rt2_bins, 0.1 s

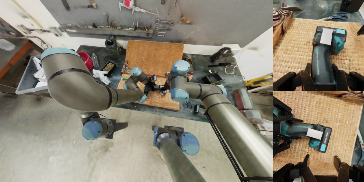R 349 -205 145, -1 -8 -100, 6 -100 8, 60. L 418 -127 60, -1 -62 -79, -100 -2 2, 52. Camera 84 -10 765, 37 9 -92, 11 -99 -5

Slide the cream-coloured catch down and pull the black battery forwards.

0 129 128 123 128 128 128 80 128 128 127 128 128 128 220
